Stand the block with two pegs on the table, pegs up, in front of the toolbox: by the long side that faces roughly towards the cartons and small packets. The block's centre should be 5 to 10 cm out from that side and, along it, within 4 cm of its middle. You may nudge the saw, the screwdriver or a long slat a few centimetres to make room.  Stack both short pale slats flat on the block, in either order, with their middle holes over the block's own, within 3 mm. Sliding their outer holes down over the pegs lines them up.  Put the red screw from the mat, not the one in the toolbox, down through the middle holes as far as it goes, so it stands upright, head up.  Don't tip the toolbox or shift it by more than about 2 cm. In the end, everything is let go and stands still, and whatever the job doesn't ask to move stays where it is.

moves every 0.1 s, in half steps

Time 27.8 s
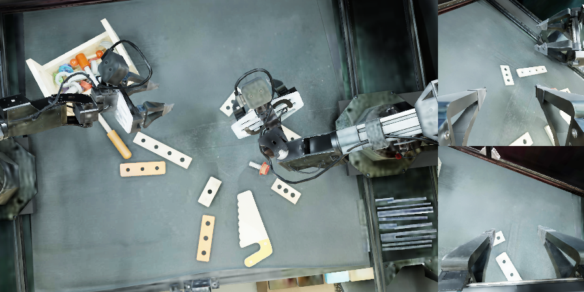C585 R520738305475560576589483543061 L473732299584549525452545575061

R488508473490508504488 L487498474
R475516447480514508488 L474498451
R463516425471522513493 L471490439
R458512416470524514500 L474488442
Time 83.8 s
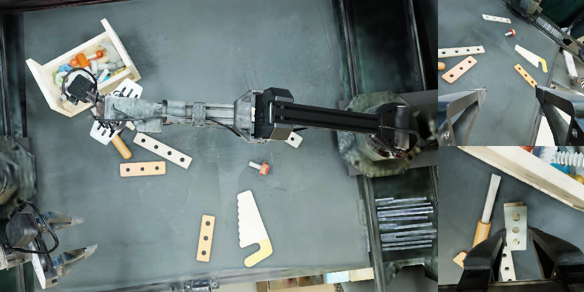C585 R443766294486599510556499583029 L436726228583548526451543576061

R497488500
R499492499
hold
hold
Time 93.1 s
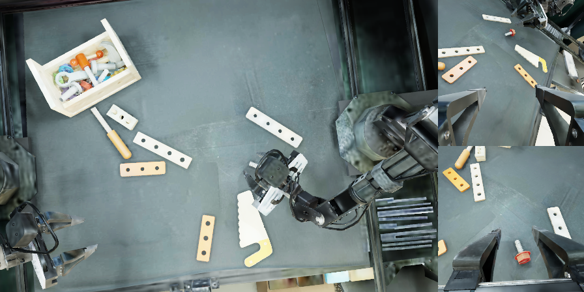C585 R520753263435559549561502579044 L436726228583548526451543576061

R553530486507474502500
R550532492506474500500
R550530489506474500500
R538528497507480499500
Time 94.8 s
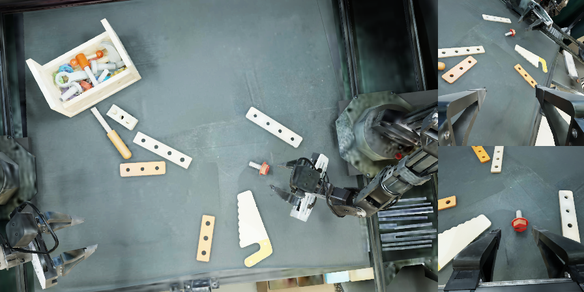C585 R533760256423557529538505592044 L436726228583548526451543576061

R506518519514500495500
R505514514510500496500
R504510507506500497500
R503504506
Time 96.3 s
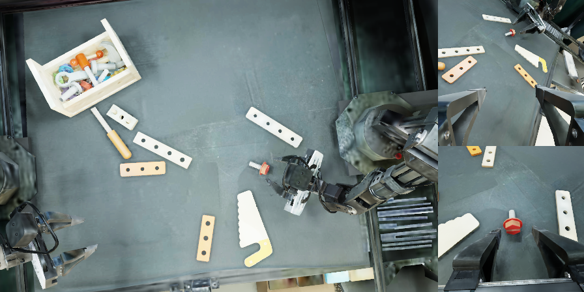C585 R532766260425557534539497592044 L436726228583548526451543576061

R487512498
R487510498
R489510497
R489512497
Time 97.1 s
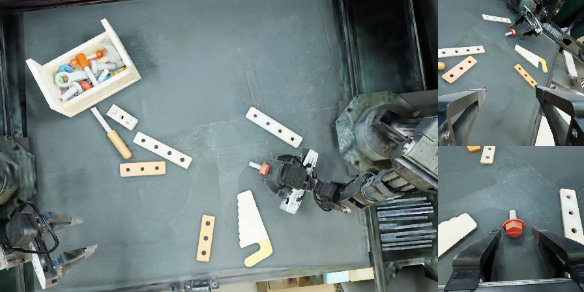C585 R530769261425557533539497592044 L436726228583548526451543576061

R495500494
R495498494496504501500
R497498497
hold
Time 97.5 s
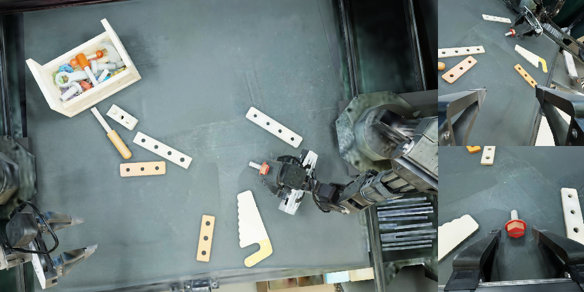C585 R529769260425557534540498592044 L436726228583548526451543576061

hold
hold
R496498501499500501483
R494500500497500500483
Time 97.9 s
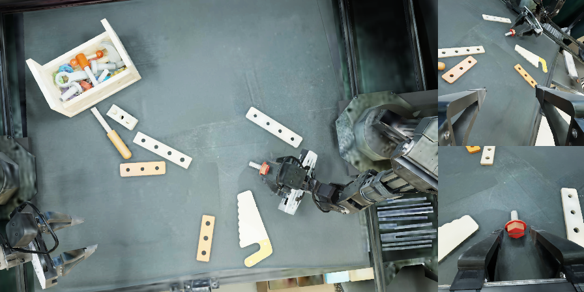C585 R529769260425557534540499592033 L436726228583548526451543576061

R492500500497500500491
R492500500
R493498498
R496498498
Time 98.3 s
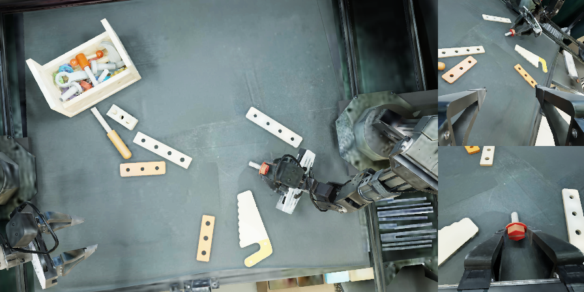C585 R528769261425558533541500591028 L436726228583548526451543576061

R497498497500500500472
R500500500500500500472
R500500500500500500477
R500500500500500500477
R500498500501500501477
hold
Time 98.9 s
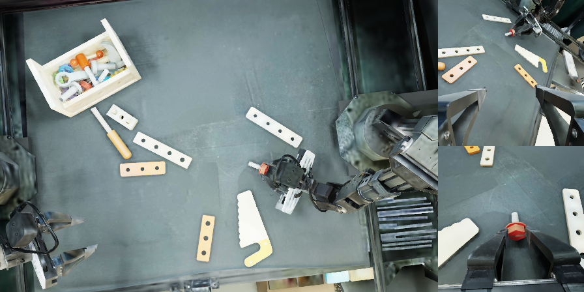C585 R528769261425558534541500591024 L436726228583548526451543576061

hold
hold
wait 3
R500482497
R499460499
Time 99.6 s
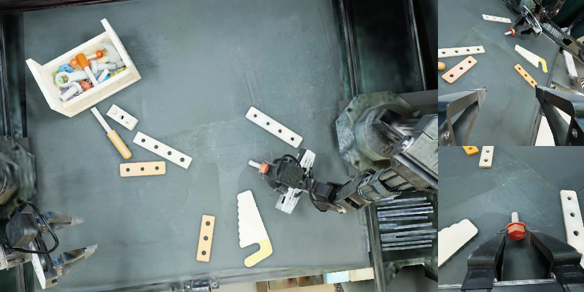C585 R528768261426557535541498591024 L436726228583548526451543576061

R479438503483506502490
R460430513467516503490
R432440530452532504490
R415454538443538503490
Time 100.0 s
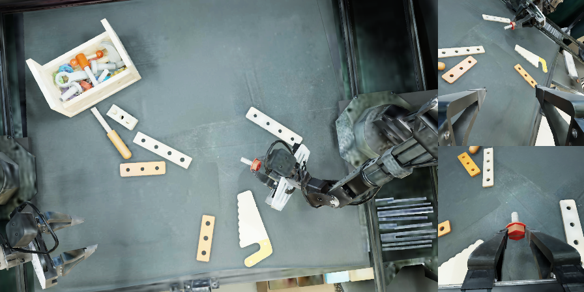C585 R521758263429563531551516584024 L436726228583548526451543576061

R409468538440542503490
R408470536440542503490
R410472532442542502490
R412476532442544502490
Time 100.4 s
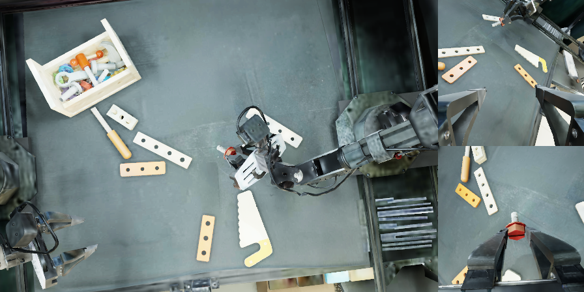C585 R506755270437573525571542557024 L436726228583548526451543576061

R414480531443546501490
R417484528445548499490
R415484529445550499490
R417484531446552498490
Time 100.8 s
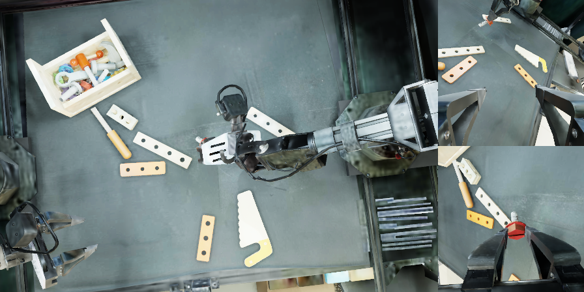C585 R492753275445582518584552518024 L436726228583548526451543576061

R414480531446554498490
R414480531449554495490
R415480532452556495490
R414480533454556494490
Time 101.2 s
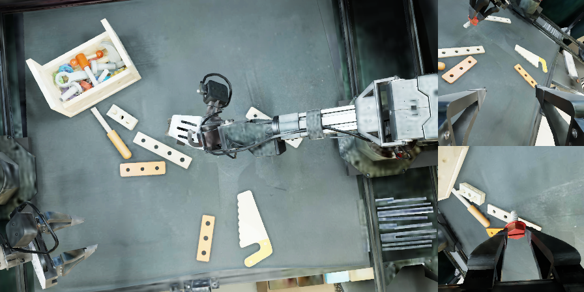C585 R479753280455589510585546474024 L436726228583548526451543576061

R412480535456558494490
R411480536456560491490
R411480539459560491490
R409480540461560490490
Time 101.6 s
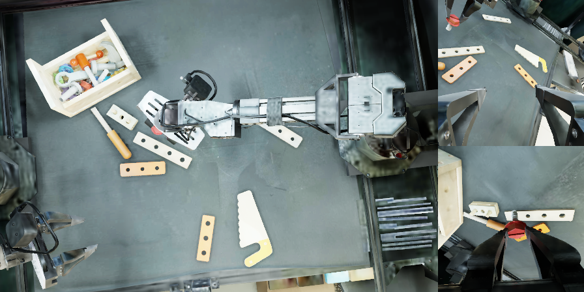C585 R465752284465594502571528435024 L436726228583548526451543576061

R404480543465560489490
R401482543467560487490
R403488546469556487490
R408494545474552489490
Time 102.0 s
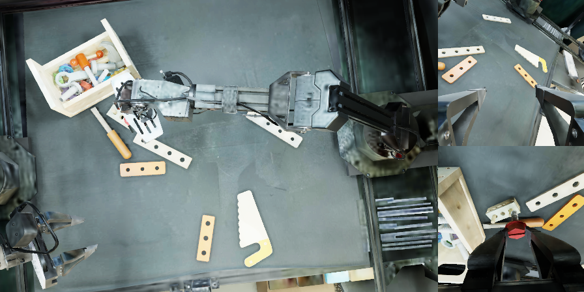C585 R448754290475597494544506410024 L436726228583548526451543576061

R439510532482534495490
R470520520492518500490
R485504511497508506490
R488486508498504507490
